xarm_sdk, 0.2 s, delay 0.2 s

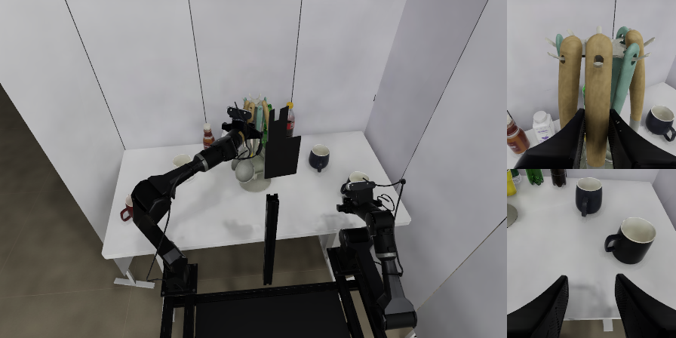R 106 -312 186, 82 -3 -57, 0 -100 5, 43. L 351 14 358, 87 -42 -26, -44 -90 -3, 21. Camera -544 105 1044, 69 -8 -71, -12 -99 0
right.set_servo_cartesian([105.6, -312.4, 185.6, 175.3, -55.2, 3.9])
right.set_gripper_position(365)
left.set_servo_cartesian([351.2, 14.1, 358.0, -174.6, -74.6, -31.5])
left.set_gripper_position(175)

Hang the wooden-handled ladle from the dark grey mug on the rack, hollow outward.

right.set_servo_cartesian([105.5, -312.4, 185.5, 175.4, -55.2, 3.9])
right.set_gripper_position(375)
left.set_servo_cartesian([351.2, 15.0, 352.8, -173.8, -74.0, -32.3])
left.set_gripper_position(0)
